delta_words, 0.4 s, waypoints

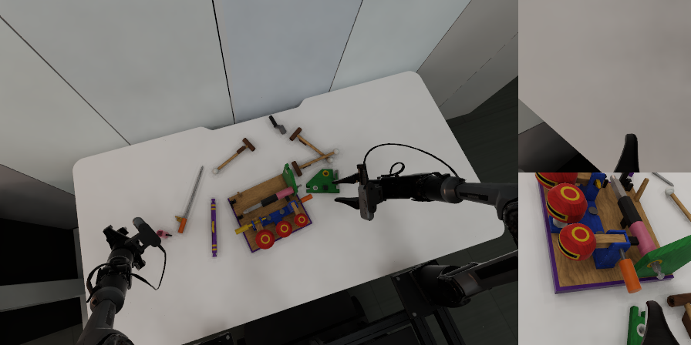R 227 768 193, -81 57 13, -14 -41 90, 44. L -380 837 70, -31 83 46, 51 55 -66, 44. Camera 916, 0 95 31, 100 0 0

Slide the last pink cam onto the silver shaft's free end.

R right 0 close 1 L right 2 down 17 near 6 tipaway 13 ccw 8 tipright 13 open 1
